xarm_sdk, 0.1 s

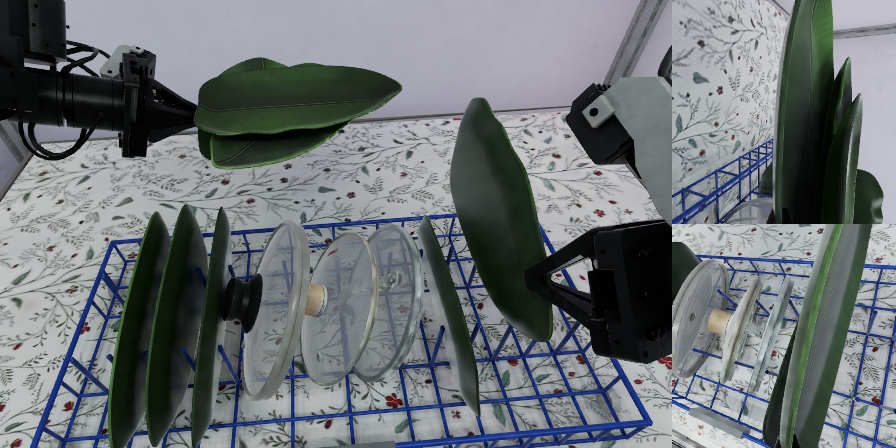R 204 -160 237, 57 42 -71, 31 -90 -29, 2. L 500 142 206, 31 -87 -39, 2 -40 92, 2. Camera 37 -11 486, 69 -1 -73, -6 -100 -3
right.set_servo_cartesian([204.5, -159.7, 236.7, -157.9, -40.1, 4.5])
right.set_gripper_position(19)
left.set_servo_cartesian([500.1, 141.9, 206.3, 113.0, -6.0, 16.8])
left.set_gripper_position(20)

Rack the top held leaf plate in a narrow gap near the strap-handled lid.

right.set_servo_cartesian([199.8, -164.0, 228.5, -161.4, -41.3, 7.3])
right.set_gripper_position(0)
left.set_servo_cartesian([500.1, 141.9, 206.3, 112.9, -6.0, 16.7])
left.set_gripper_position(0)
